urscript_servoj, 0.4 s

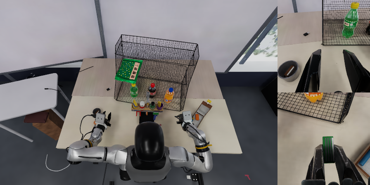R joints 7 -54 -27 -36 77 67 -15, 266 -236 83, 73 12 -67, 14 -99 -2, 14. L joints -37 117 -89 -36 -82 -47 10, 270 240 160, 95 -20 -24, -21 -98 -1, 30. Camera -150 38 1027, 55 1 -83, 0 -100 -1
servoj([0.1137, -0.9427, -0.4627, -0.6300, 1.3475, 1.1649, -0.2650]) # right
rq_move(210) # right
servoj([-0.6395, 2.0414, -1.5572, -0.6341, -1.4328, -0.8145, 0.1705]) # left
rq_move(160) # left

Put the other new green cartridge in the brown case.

servoj([-0.0132, -0.7296, -0.5217, -0.4097, 1.4971, 1.1738, -0.8772]) # right
rq_move(255) # right
